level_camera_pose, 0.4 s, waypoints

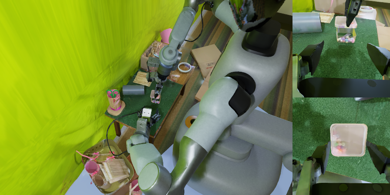R 56 979 838, -17 98 3, 19 0 98, 58. L 24 982 734, 21 31 93, 97 0 -22, 70. Camera 1042, 0 77 64, 100 0 0
R514745460483598503519500598058 L506745434521531593597500478070

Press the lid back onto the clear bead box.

R514749460483599502520501598047 L506746433521531593597500478070
